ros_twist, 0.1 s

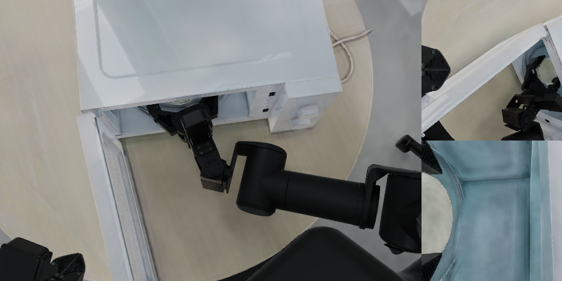R 520 -118 94, 97 -18 -15, -18 -98 0, 100. L 262 195 296, 28 -37 -88, -80 -60 -1, 0. Camera 176 13 979, 19 -12 -97, -55 -84 0

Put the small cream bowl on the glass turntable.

right_twist: {linear: {x: 0.017, y: 0.001, z: -0.021}, angular: {x: 0.00, y: 0.00, z: 0.00}}
right_gripper: {position: 0.085}
left_twist: {linear: {x: 0.000, y: 0.000, z: 0.000}, angular: {x: 0.00, y: 0.00, z: 0.00}}
left_gripper: {position: 0.000}
